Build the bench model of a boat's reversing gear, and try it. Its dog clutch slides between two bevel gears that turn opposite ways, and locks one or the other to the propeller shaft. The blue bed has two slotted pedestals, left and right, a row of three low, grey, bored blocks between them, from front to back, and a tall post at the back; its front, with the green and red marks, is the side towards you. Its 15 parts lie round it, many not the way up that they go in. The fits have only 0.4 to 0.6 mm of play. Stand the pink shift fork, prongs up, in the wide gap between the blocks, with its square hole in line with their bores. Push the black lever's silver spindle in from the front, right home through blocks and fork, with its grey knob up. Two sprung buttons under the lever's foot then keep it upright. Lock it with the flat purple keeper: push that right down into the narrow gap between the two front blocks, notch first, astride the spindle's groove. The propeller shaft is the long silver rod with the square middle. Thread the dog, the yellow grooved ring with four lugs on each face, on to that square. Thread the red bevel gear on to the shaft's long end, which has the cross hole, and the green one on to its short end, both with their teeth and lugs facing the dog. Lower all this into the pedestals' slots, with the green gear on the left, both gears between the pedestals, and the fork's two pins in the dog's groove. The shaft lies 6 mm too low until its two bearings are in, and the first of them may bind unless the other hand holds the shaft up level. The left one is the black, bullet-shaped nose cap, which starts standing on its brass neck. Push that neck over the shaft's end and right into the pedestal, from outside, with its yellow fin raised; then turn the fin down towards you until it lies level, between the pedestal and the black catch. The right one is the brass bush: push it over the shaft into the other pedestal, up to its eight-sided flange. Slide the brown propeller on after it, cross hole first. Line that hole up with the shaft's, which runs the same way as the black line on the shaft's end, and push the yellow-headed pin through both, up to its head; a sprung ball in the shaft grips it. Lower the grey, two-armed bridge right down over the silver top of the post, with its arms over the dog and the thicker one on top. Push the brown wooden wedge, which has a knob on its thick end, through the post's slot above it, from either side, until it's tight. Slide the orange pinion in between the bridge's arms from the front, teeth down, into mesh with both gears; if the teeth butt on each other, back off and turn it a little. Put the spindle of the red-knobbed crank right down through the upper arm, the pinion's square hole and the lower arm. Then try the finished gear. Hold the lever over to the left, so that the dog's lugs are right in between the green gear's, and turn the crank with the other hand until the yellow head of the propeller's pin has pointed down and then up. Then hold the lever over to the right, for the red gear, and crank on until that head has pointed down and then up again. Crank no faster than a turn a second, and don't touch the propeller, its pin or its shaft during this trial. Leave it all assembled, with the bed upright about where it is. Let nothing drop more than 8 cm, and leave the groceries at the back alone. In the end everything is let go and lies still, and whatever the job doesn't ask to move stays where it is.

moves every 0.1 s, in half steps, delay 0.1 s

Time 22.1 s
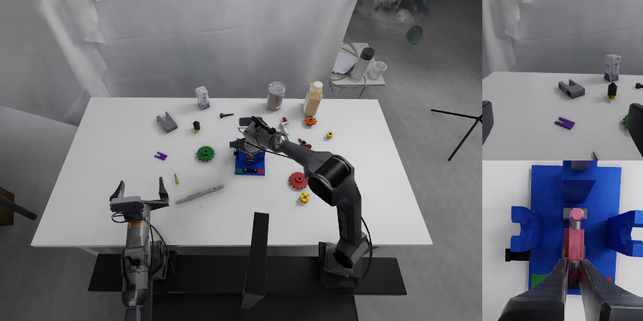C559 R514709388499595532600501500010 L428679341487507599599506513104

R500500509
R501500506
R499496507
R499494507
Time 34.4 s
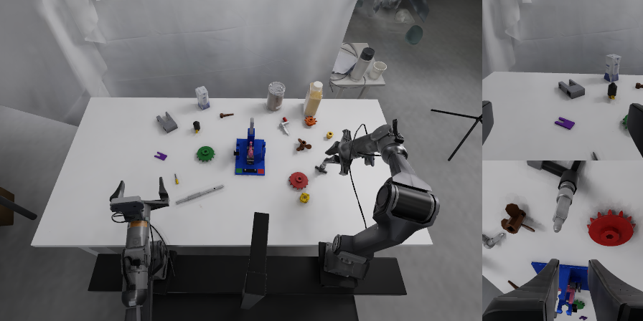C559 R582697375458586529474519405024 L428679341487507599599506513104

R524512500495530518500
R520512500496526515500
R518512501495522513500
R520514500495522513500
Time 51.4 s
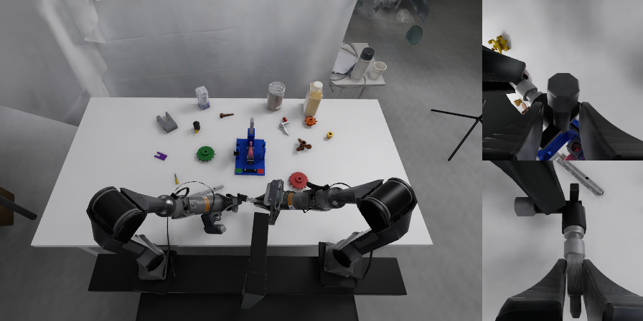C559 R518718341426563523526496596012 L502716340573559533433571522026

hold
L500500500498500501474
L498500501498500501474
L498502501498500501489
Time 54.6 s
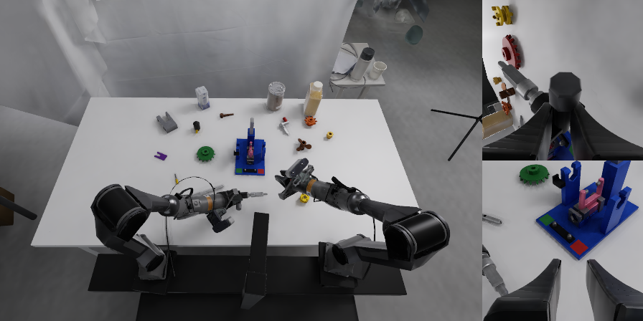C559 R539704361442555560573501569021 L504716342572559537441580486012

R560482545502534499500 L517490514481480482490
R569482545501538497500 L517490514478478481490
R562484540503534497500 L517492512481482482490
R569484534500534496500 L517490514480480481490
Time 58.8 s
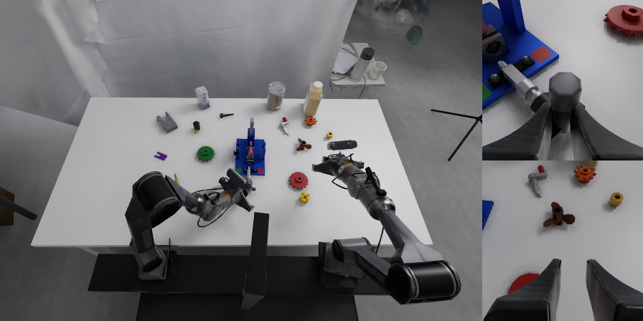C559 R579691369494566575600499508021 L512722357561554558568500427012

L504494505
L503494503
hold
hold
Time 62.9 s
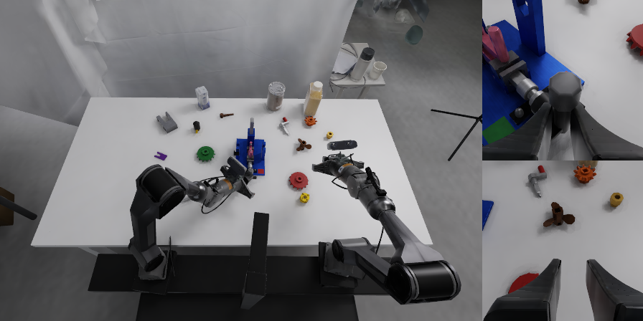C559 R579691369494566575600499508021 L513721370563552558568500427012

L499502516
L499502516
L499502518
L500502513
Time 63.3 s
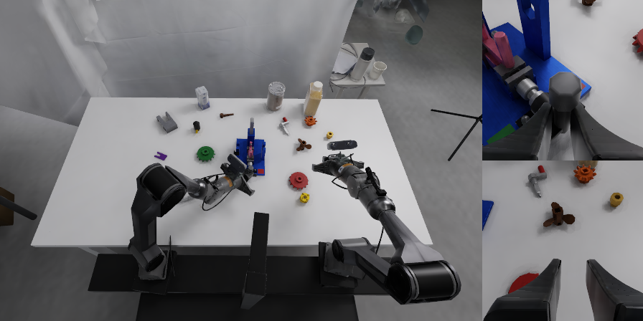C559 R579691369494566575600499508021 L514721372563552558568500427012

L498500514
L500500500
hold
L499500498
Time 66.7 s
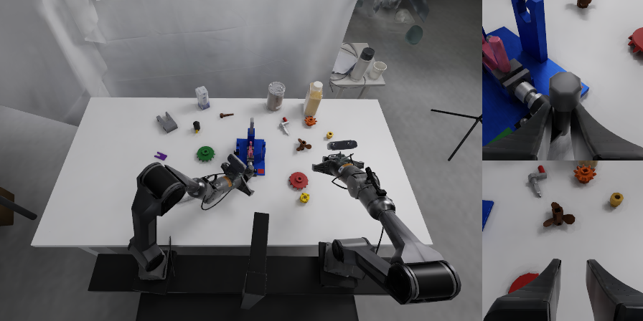C559 R579691369494566575600499508021 L514721371566550557565501424012

L497500508502498495490
L500498509
L500500509
L500498509
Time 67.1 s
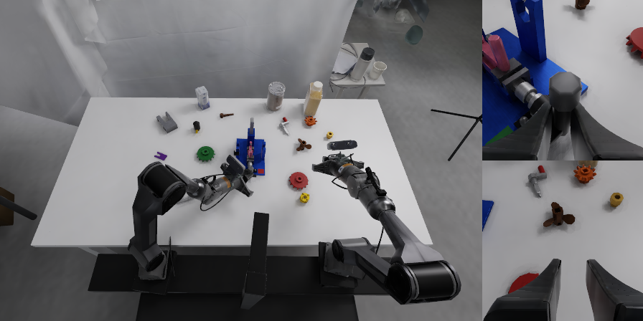C559 R579691369494566575600499508021 L514721371566548557565501424012

L499498507
L499498507
L498498505
L498498505
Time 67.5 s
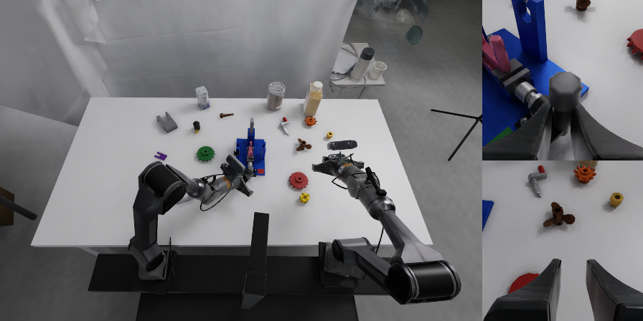C559 R579691369494566575600499508021 L514721372566548557565500424012

L500498504
L500498504
L500500504
L500500504
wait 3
L501496506
L502492510502500499490
L506490513
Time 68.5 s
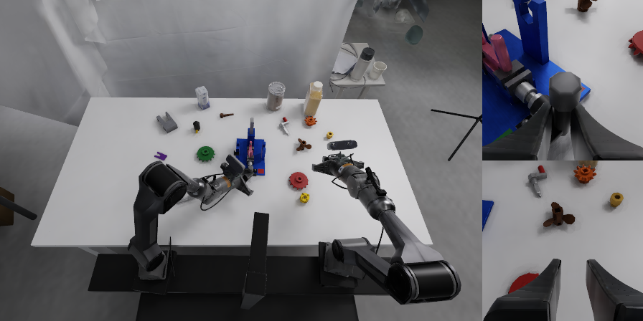C559 R579691369494566575600499508021 L514721372566548558566500425012

L504492514
L503492516
L501496517
L500498515
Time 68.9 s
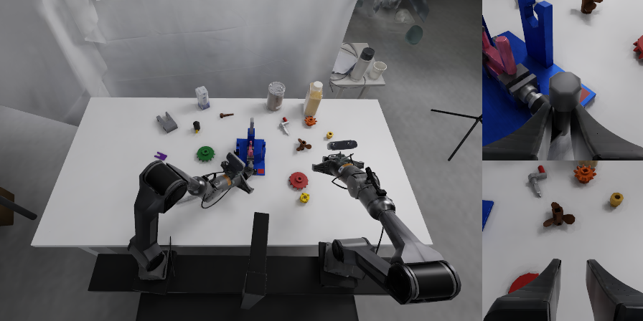C559 R579691369494566575600499508021 L514721374566548558566500425012

L500498515
L501498517
L501498513
L501496513
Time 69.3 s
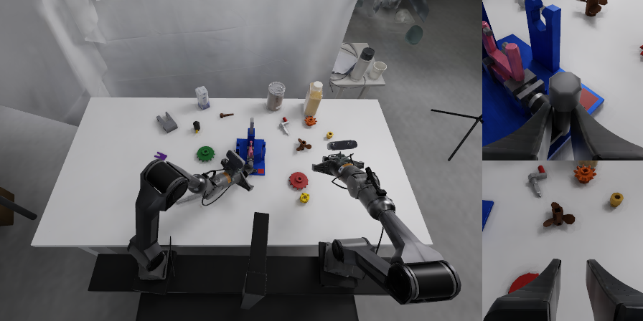C559 R579691369494566575600499508021 L514721377566547558566500425012

L501498513
L502498510
L501494511
L500492513501500502490
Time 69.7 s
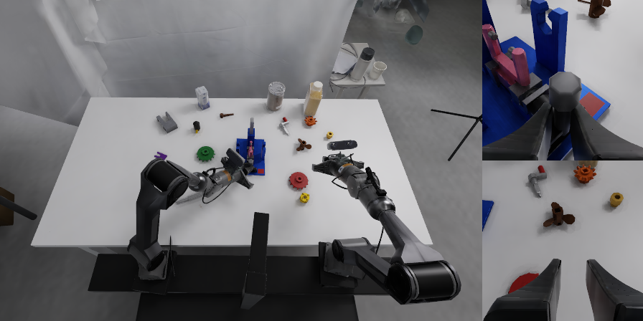C559 R579691369494566575600499508021 L514721379566547558566500425012

L500500500
L500500500500500500490
L499498498
hold
L499500498500500500514
L499498498500500500509
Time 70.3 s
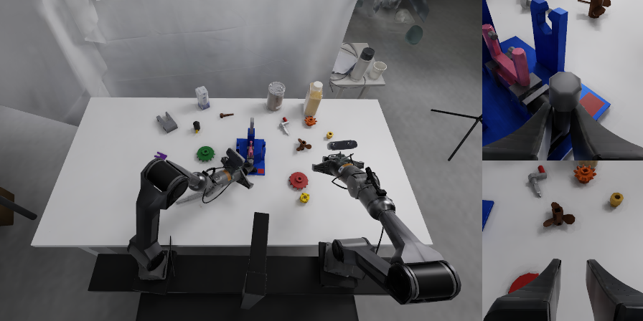C559 R579691369494566575600499508021 L514721379566547558566499425013

L499498498500500500505
L506500493
L504500494
L504500494
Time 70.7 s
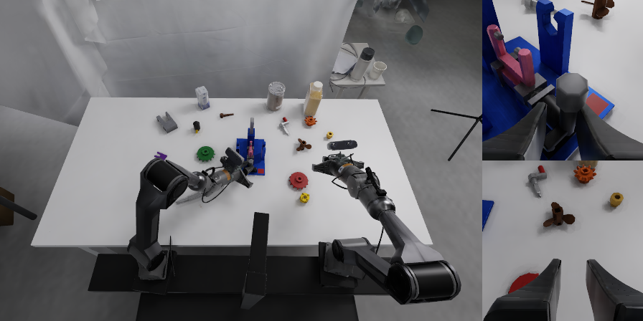C559 R579691369494566575600499508021 L513721380566547559567499426021

L494490487
L485478483502502499500
L463478473497500503500
L444486469491496509500
L427492481482484513500
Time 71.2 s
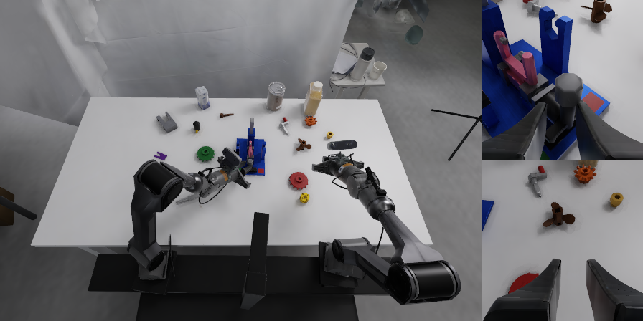C559 R579691369494566575600499508021 L510717378566546559567499426021

L417500492474476516500
L410508502470470516500
L409510507467466515500
L411510508468464512500
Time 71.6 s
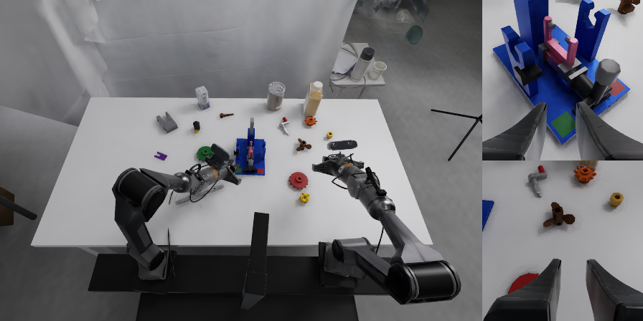C559 R579691369494566575600499508021 L495714378553558562579494439021

L415506511470462512500
L420500517473462508500
L421496519475460507500
L421494519474458505500
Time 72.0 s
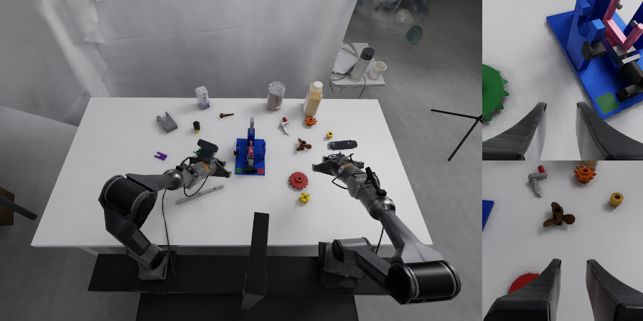C559 R579691369494566575600499508021 L482714381536570562591490459021

L424494517476460505500
L426494516477458502518
L428492516476456500518
L428492516476456500509
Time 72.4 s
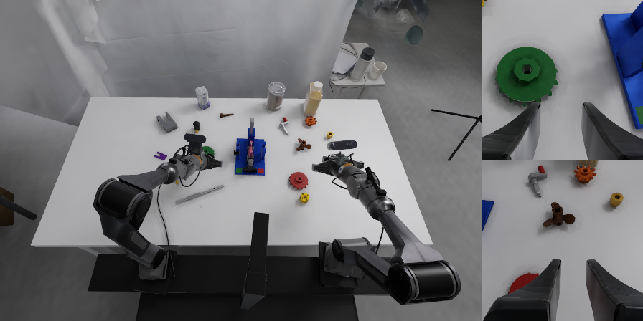C559 R579691369494566575600499508021 L472713384523576560597486480034

L428492516478458501500
L431492512478458499500
L433496511477456497500
L434498510477456497500
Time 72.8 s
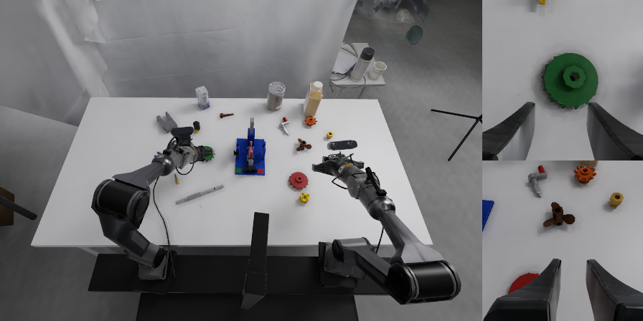C559 R579691369494566575600499508021 L461710387510582556599484505039

L434504509477456497500
L434506506475456498500
L434508506475454498500
L436508505474454496500
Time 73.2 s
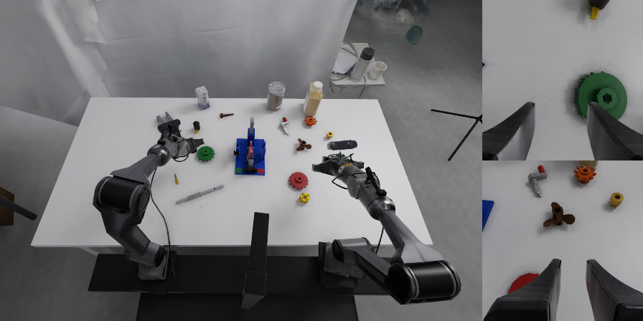C559 R579691369494566575600499508021 L449708390498588548593484534039

L438508504476454496500
L438510504476456496500
L438514504476456496500
L438516504476456496500
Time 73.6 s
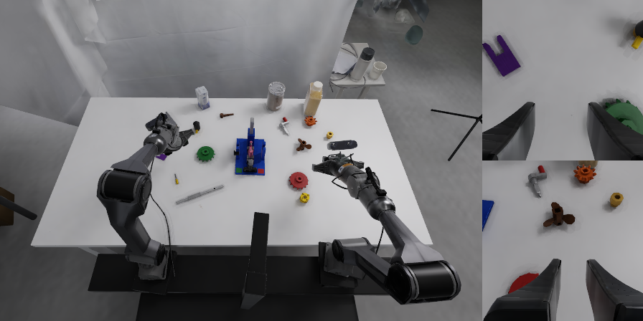C559 R579691369494566575600499508021 L440708393490592538580485557039

L439518502475456494500
L438520500475456494500
L442522498475458494500
L460520494479470497500
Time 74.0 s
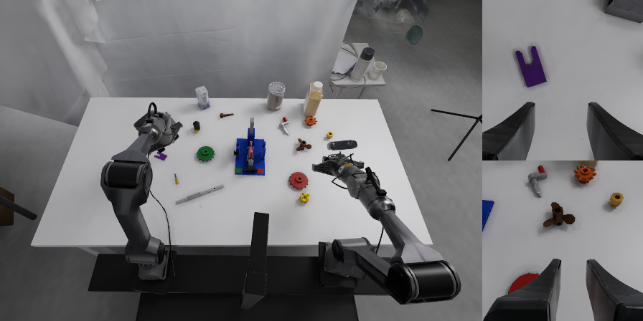C559 R579691369494566575600499508021 L431710395487595527566488575039

L466520494481476498500
L471520494483480497500
L471520494484480499500
L473518490484482499500
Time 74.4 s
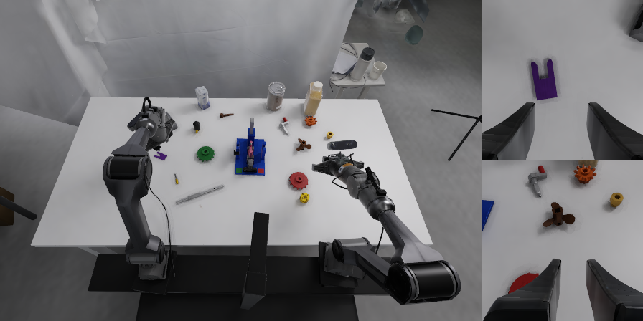C559 R579691369494566575600499508021 L426712397486597519554492584039

L478516490486486498500
L481516491488488497500
L482516490488488499500
L482516490487488500500
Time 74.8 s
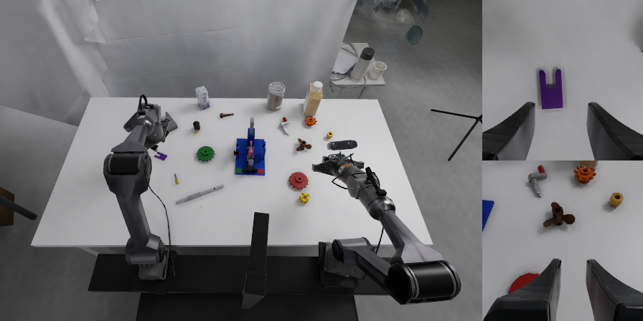C559 R579691369494566575600499508021 L422713397486598514547494588039

L484514490487488500500
L489512490488492499500
L494510487491496500500
L497508488493498499500
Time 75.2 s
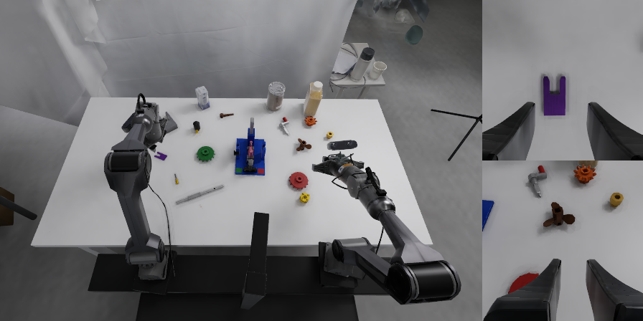C559 R579691369494566575600499508021 L420714398485598511543496590039

L499508487494498501500
L497506488494500501500
L497508488492500502500
L499508487494500501500
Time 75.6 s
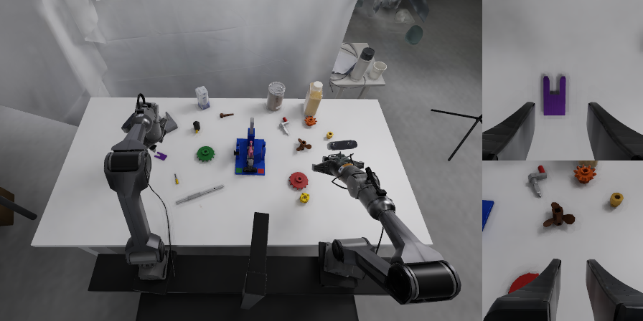C559 R579691369494566575600499508021 L420715397486598510542497591039

L498506492
L498502496
L500502496
hold
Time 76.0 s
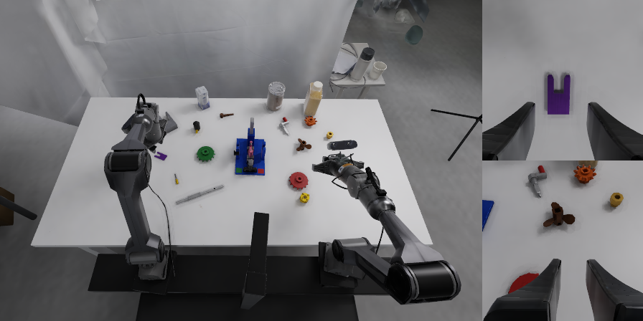C559 R579691369494566575600499508021 L420715397486599509542498591039

hold
hold
L495520498
L491538500499502503500
L488552503
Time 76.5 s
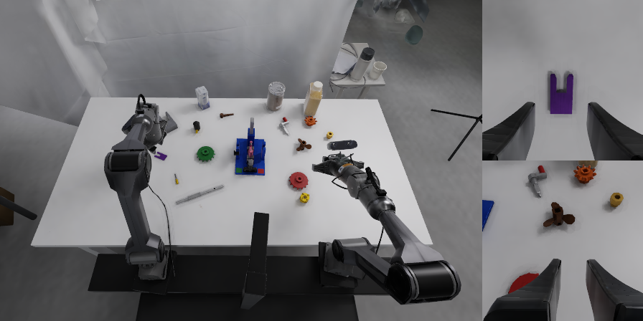C559 R579691369494566575600499508021 L420716395486599507542500591039

L488552508
L489546509
L492530510
L494524511
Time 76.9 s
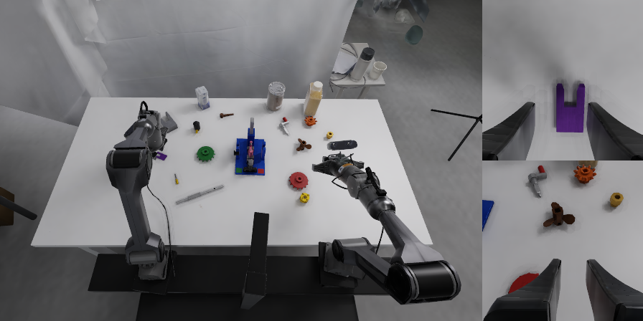C559 R579691369494566575600499508021 L419725395485599505543502590039

L494520511
L494520511
L493520510
L495514509
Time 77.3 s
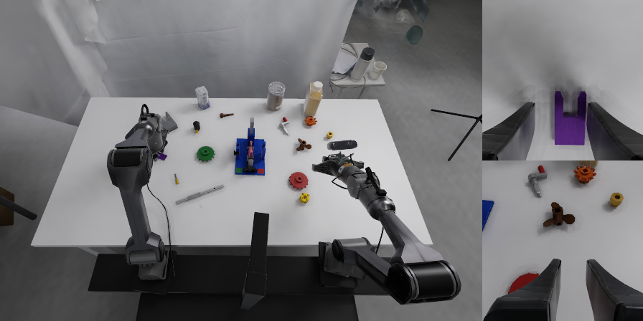C559 R579691369494566575600499508021 L418729395485599506543501590039

L495512509
L495514509
L497508508
L502502508504498498500
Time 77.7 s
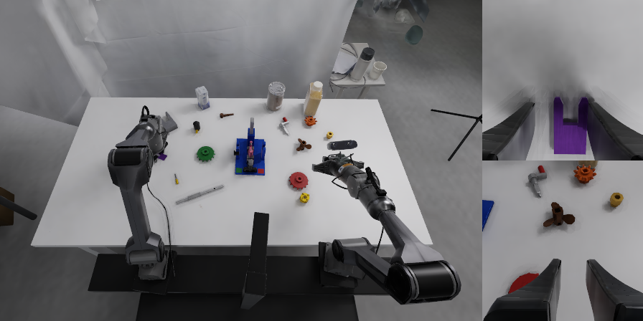C559 R579691369494566575600499508021 L418731395485599506543501590039

L502500508
L501500506
L501500506
L501500506
L501500506
L501500506
L501500506
L501500506
L508478503502502499500
L518456501502504499500
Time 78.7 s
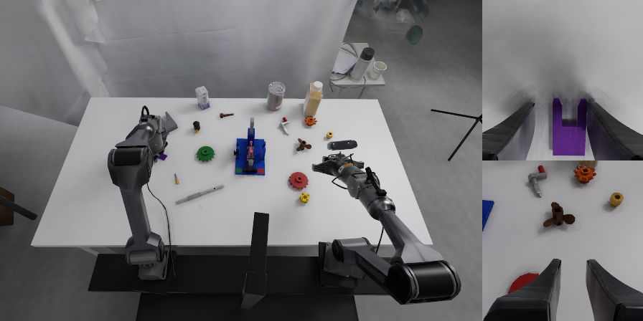C559 R579691369494566575600499508021 L418731396485599506543501590039

L521436497
L520420495500506500500
L518424496
L517434494
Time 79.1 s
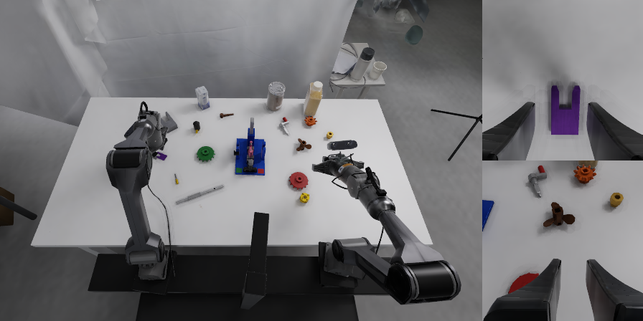C559 R579691369494566575600499508021 L419723396486599507543500591039

L508460494
L504480494498502501500
L500492496
L500492496
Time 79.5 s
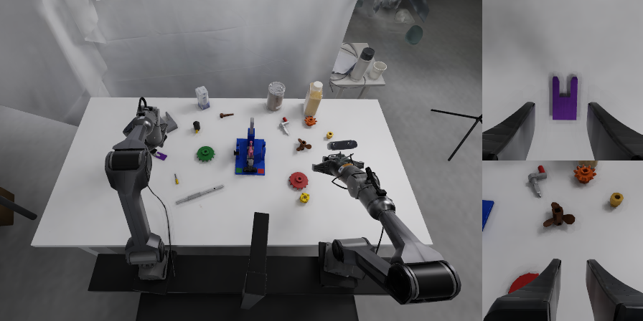C559 R579691369494566575600499508021 L420719395486599507543500590039

L503492497
L503492497
L503492497
L503492497
L503492497
L503492497
L503492497
L504492498
L503494501
L503496501
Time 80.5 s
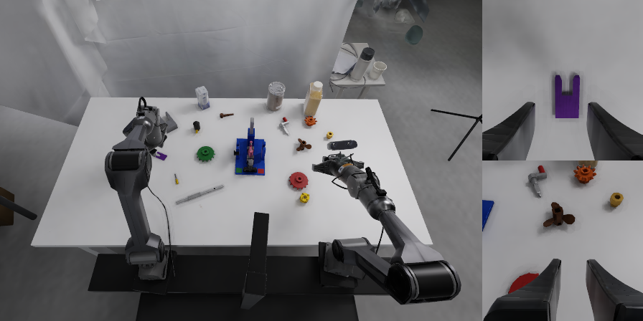C559 R579691369494566575600499508021 L420719395486599506544501590039

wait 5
L497518503501498502500
L494536505
L488550508502498504500
L485560507501496502500
L485558505
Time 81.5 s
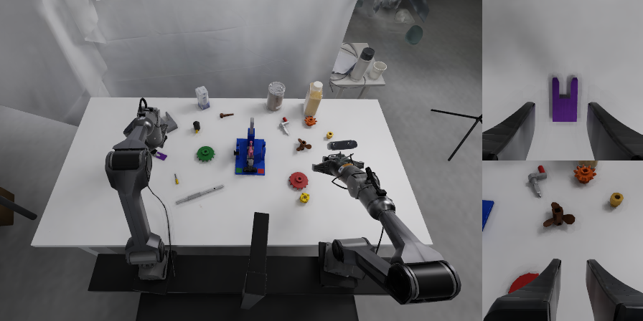C559 R579691369494566575600499508021 L420721396485599507543500590039

L486550502
L487544500
L486540498
L486536498
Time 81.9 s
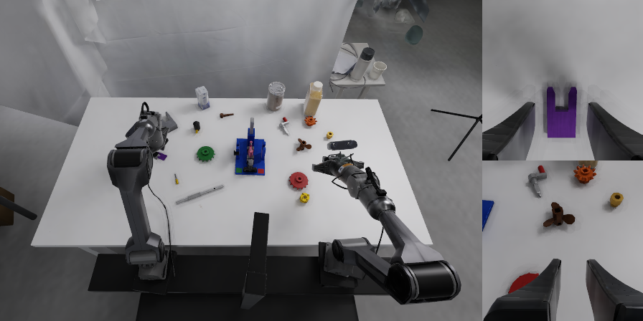C559 R579691369494566575600499508021 L419726397485599508543499590039

L488534497
L488532497
L492524497
L497516497
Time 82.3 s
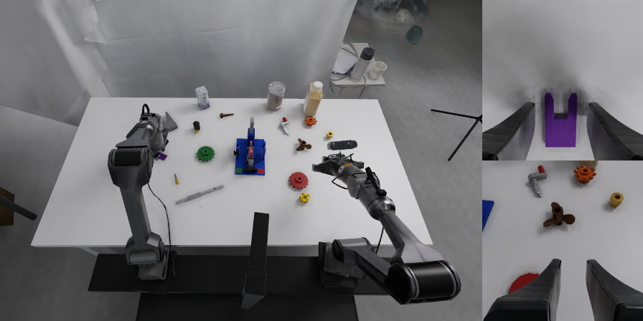C559 R579691369494566575600499508021 L419729397485599508543499590039

L496514495
L494514496
L494514496
L494514496
L494514496
L494514496
L497512497
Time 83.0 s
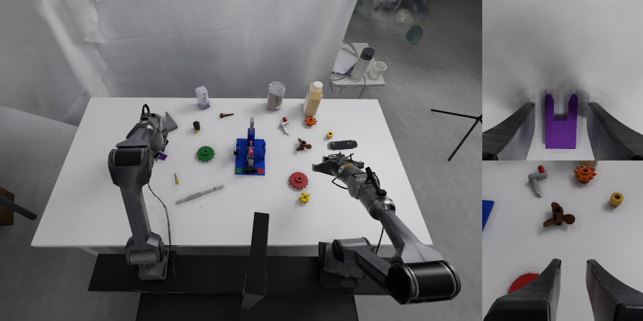C559 R579691369494566575600499508021 L419729397485599507542500591039

L497510497
L499508498
L499504498
hold
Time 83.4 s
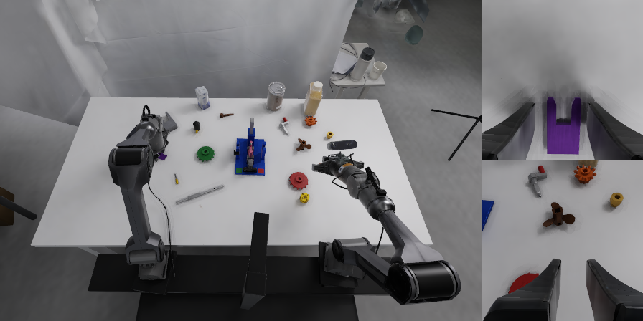C559 R579691369494566575600499508021 L418731396485599507542500591039

hold
hold
R485498507504494498518 L500500500500500500461
R472494511508488498518 L500500500500500500461
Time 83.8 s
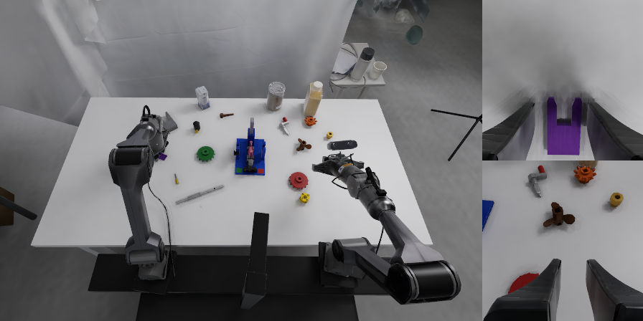C559 R579691369494566575600499508025 L418731396485599507542500591032

R445488519516478497510 L500500500500500500476
R428486525522470496500 L500500500500500500476
R440494519516474497500 L500500500500500500476
R438498513515474495500
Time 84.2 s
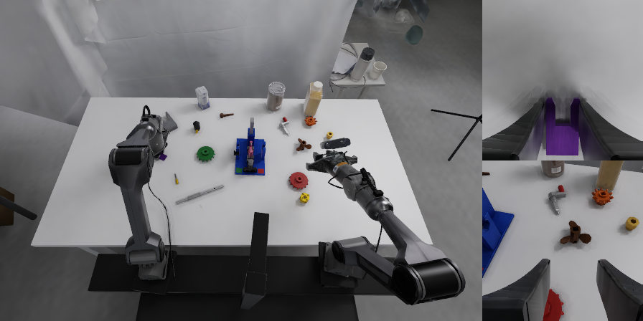C559 R571686373486558581598497519039 L418731396485599507542500591025

R425502510515470495500
R437504507514474496500
R433504502515472495500
R423506500516468492500
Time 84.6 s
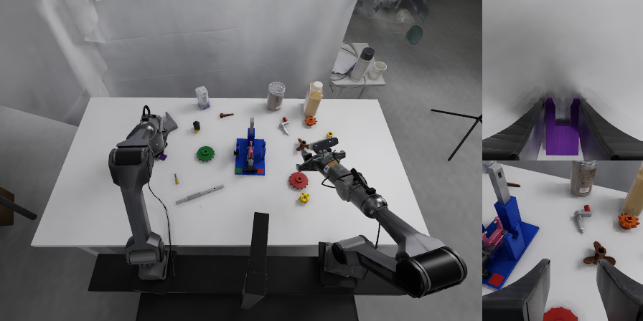C559 R560685375474550582594493534039 L418731396485599507542500591025

R433506498513472494500
R429506495515472493500 L500482500
R422508489516468491500 L501462502502500499490
R435510488514472491500 L501460502
